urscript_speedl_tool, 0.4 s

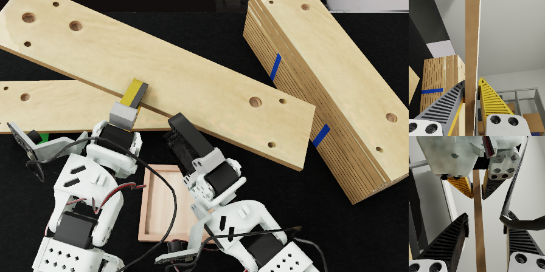R -19 357 176, -62 -20 76, 26 -97 -5, 26. L -60 343 216, 28 3 96, 22 -97 -3, 8. Camera 573, 3 90 43, 100 -3 0

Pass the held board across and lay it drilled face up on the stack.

speedl(in_tool([0.006, -0.004, 0.001, 0.03, -0.01, 0.00]), a=5) # right
rq_move(198) # right
speedl(in_tool([0.000, 0.000, 0.001, -0.01, 0.02, 0.00]), a=5) # left
rq_move(255) # left
